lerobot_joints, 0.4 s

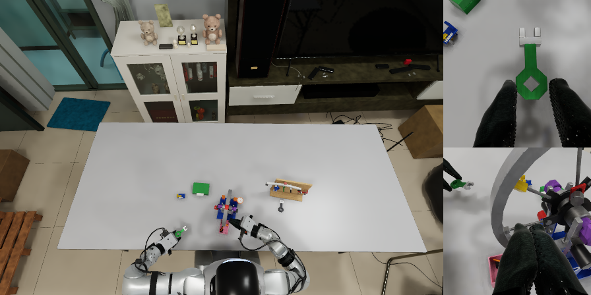R joints 5 -41 21 -38 32 32 24, 235 -8 130, 43 86 -28, 89 -45 0, 0. L joints -16 99 -88 -2 -42 -40 -3, 189 244 64, 60 -51 -61, -76 -60 -25, 25. Camera 28 42 1169, 49 -1 -87, -1 -100 0
{"right_j1.pos": 4.5, "right_j2.pos": -41.1, "right_j3.pos": 21.0, "right_j4.pos": -37.5, "right_j5.pos": 32.4, "right_j6.pos": 32.0, "right_j7.pos": 24.3, "right_grip.pos": 0, "left_j1.pos": -16.3, "left_j2.pos": 99.0, "left_j3.pos": -88.3, "left_j4.pos": -2.1, "left_j5.pos": -42.4, "left_j6.pos": -40.0, "left_j7.pos": -3.4, "left_grip.pos": 33}

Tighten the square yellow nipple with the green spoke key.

{"right_j1.pos": 4.5, "right_j2.pos": -41.1, "right_j3.pos": 21.0, "right_j4.pos": -37.5, "right_j5.pos": 32.4, "right_j6.pos": 32.0, "right_j7.pos": 24.3, "right_grip.pos": 0, "left_j1.pos": -16.7, "left_j2.pos": 97.8, "left_j3.pos": -86.2, "left_j4.pos": -12.1, "left_j5.pos": -27.1, "left_j6.pos": -38.0, "left_j7.pos": 13.9, "left_grip.pos": 0}
